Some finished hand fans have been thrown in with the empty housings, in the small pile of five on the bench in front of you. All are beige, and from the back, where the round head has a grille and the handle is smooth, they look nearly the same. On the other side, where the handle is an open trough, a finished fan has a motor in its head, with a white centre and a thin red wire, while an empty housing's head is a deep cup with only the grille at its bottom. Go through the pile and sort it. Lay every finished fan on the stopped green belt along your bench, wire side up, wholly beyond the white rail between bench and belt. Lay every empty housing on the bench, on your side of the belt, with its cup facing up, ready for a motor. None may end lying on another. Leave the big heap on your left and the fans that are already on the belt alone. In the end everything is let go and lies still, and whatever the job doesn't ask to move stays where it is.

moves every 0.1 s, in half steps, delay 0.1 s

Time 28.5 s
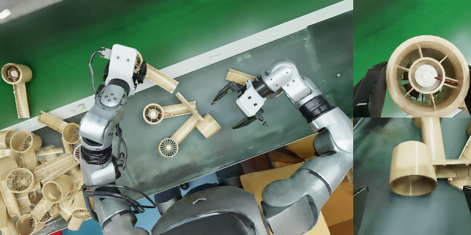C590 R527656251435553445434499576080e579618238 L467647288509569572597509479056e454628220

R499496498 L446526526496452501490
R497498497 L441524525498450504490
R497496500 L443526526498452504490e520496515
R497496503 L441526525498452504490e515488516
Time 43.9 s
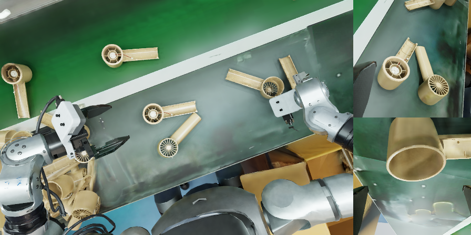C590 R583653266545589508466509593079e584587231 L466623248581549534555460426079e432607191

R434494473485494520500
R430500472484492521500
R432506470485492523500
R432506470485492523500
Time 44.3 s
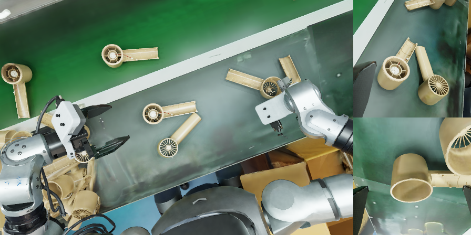C590 R571651261533594502459512591079e584587232 L466623248581549534555460426079e432607191

R429506470483494524500
R430506474485494523500
R432506473485494523500
R429506473485494523500
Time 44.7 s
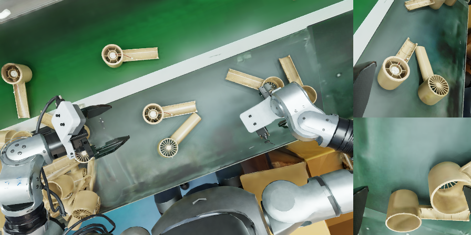C590 R558652257518598495453514587079e583588235 L466623248581549534555460426079e432607191

R433506475488494523500
R432504473486494524500
R429504473486494524500
R430504474485494523500
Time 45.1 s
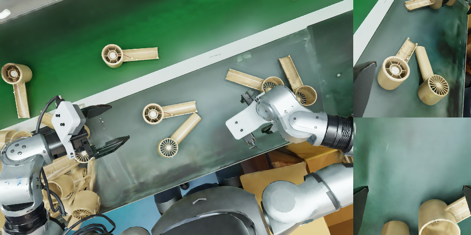C590 R545652252504599487447514584079e581591239 L466623248581549534555460426079e432607191

R429506476485494523500
R427504474486494524500
R430504477488496523500
R431504479488496523500
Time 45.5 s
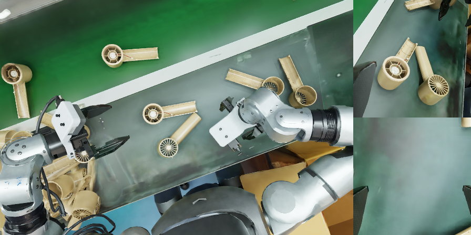C590 R532653246490597477440513579079e577596245 L466623248581549534555460426079e432607191

R425504478486496524500
R430504480488496523500
R428504479486496524500
R428504479486494524500
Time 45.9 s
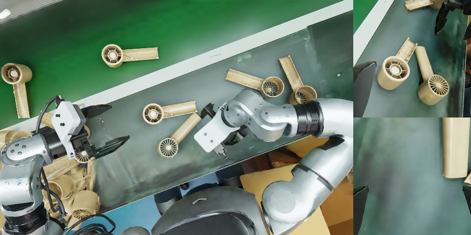C590 R519654242478592468435510575079e572601249 L466623248581549534555460426079e432607191

R430504477486494524500
R431504479488494523500e466548515
R435504481489496522500e466546509
R439502485491496520500
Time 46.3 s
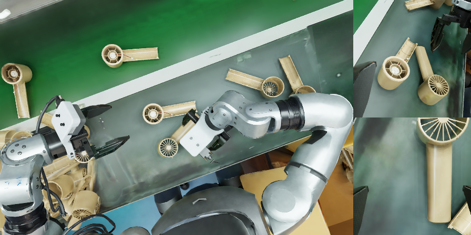C590 R507654236467585458431508571079e566608252 L466623248581549534555460426079e432607191

R456502497496498514500
R463502496496498511500
R471504496498498510500
R472504494498498510500
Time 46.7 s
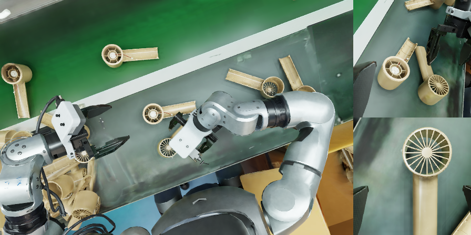C590 R499654234461579454429505570079e562613253 L466623248581549534555460426079e432607191

R478506495496498508500
R481506495498498507500
R485506497
R483504495498500504500
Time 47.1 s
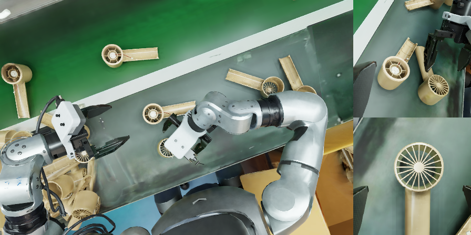C590 R495654233458576451428503569079e560615254 L466623248581549534555460426079e432607191

R483504495497500505500
R485504497
R490504498
R494504499
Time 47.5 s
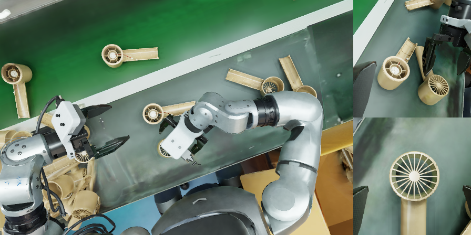C590 R493654232456574450427503569079e558616254 L466623248581549534555460426079e432607191

R497504500
hold
hold
hold
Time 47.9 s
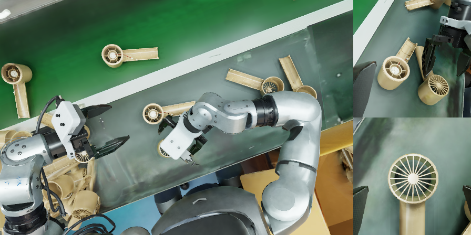C590 R493654232455574450427503569079e558616254 L466623248581549534555460426079e432607191

hold
hold
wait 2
R499508496
R496518493500500503500
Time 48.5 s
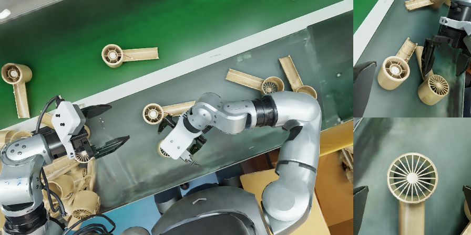C590 R493655232456575450427502569079e558617253 L466623248581549534555460426079e432607191

R492540484
R487554477498500504500
R484558477
R485554481
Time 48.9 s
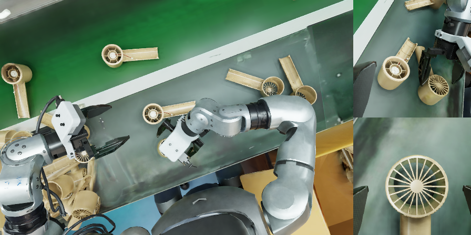C590 R491662229454573450428503569079e557621252 L466623248581549534555460426079e432607191

R488540489
R492530491
R496516495501500502496
R499506496
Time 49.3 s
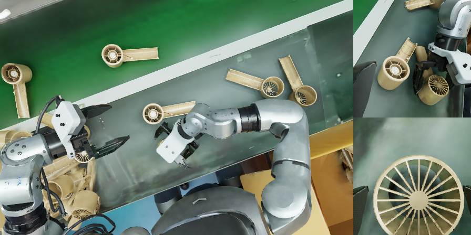C590 R489669227454573450428502569079e555625250 L466623248581549534555460426079e432607191

R500500497501500502460
R500500497500498500461
R500500497500498500474
R502500496500498500481
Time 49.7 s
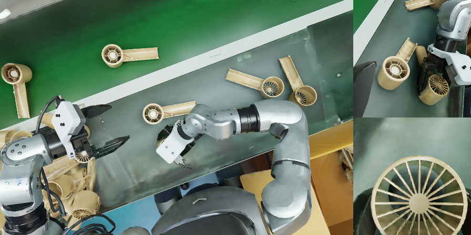C590 R489669227453573451428501570057e555626250 L466623248581549534555460426079e432607191

R500486497500498500481
R500474497500498500481
R502446499498500501490
R500422500497500505490
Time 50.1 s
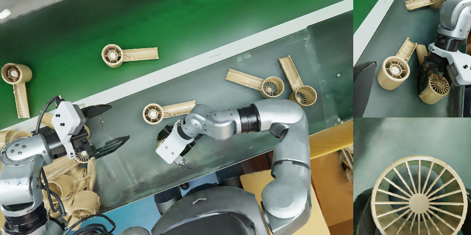C590 R489667228454574451428501570057e555625251 L466623248581549534555460426079e432607191

R500434500
R499432506492502512490
R501428514485506520490
R501422520485506523490
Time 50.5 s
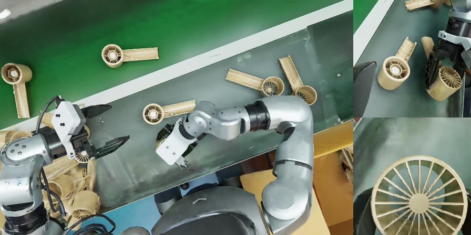C590 R489657229450571451430500571057e557621252 L466623248581549534555460426079e432607191

R498416520483504530490
R498412523481506531490
R499424524483508527490
R499420524484508528490
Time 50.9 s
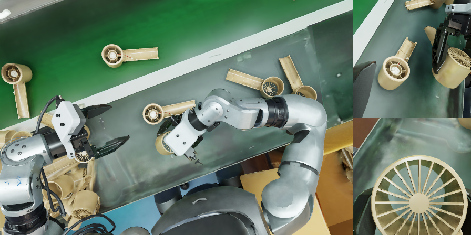C590 R490644233438558447434498575057e563619251 L466623248581549534555460426079e432607191

R500416526483508530490
R500424526484506528490
R502420527483506530490
R502418532481508531490
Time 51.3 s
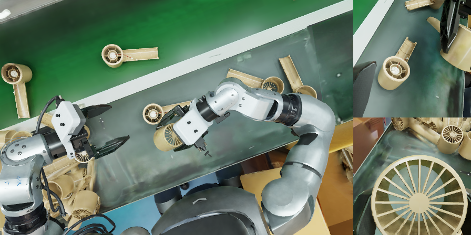C590 R490633238428543446438495578057e567618249 L466623248581549534555460426079e432607191

R504428527484508528490e509508492
R503426529483510530490e505510493
R504420533483510532490
R504434527486508527490
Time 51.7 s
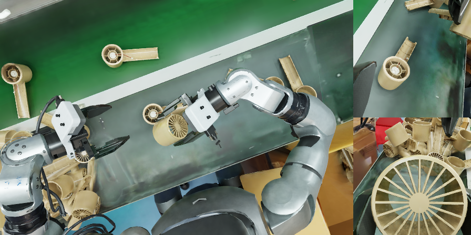C590 R490622243419526447444495582057e568619248 L466623248581549534555460427079e432608191

R506434529484508528490 L503498503503500497500
R505430532481510534490 L506494508505502496500
R506422539478512539490 L514482517515506490500
R509422542476512540490 L522472524521508485500
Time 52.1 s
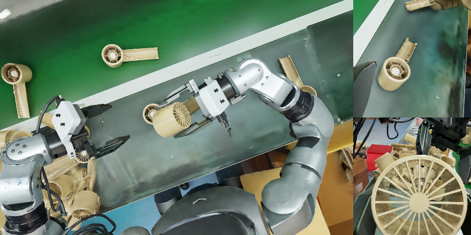C590 R490611248414506450450495586057e568621247 L467623249581547534554461426079e433608191

R510428544476512540490 L528464531528510480494
R510432544476514540490 L533456535531510478494
R510440544477514542490 L536452538534512475492
R513444544477514542490 L536450538535512477495
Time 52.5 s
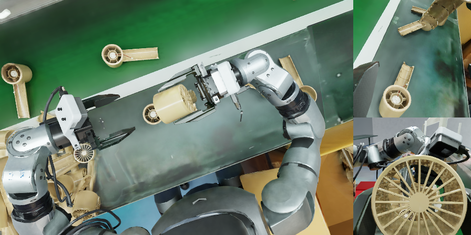C590 R491601256411480458458498591057e566625246 L472617254588532535545467417074e433612196

R513450544477514542490 L534450539535512477493
R513452544478514539490 L533452537536510478495
R513454544478512539490 L532454536536510478493
R513456541478512539490 L531456534535510479495
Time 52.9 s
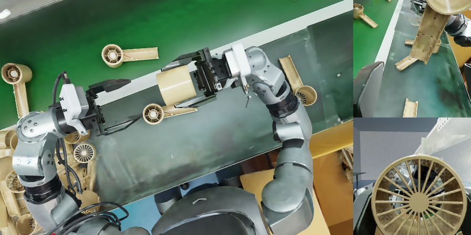C590 R492594263416455471466502594057e562629245 L478610261593512534535478409065e436617202

R512462537481510534490 L526462528529508482495
R511464530484510528490 L523470522523508487500
R508474519491506520490 L517480515516506492500
R508476509494504515490 L513482510513506494500
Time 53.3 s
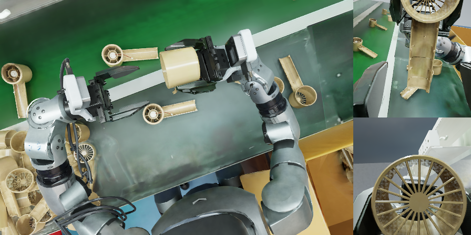C590 R493589270423438483472508596057e558633244 L482604266595497531530489405060e439620208

R505484503499502508490 L508490504507504496500
R504486499502500506490 L508494501
R503488495 L509496498
R502490493 L507496496
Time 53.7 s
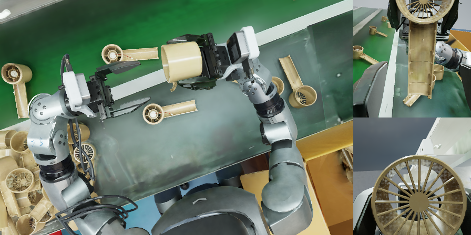C590 R494588272425435486474509596057e557633244 L482603267595494530529491405060e440620210

R502488493 L507496496
R502488493 L507496496
R502490493 L506496498
R502490493 L507496496
R502490493 L507496496
R502490493 L507496496
R502490493 L507496496
R502490493 L507496496
R501492494 L506496498
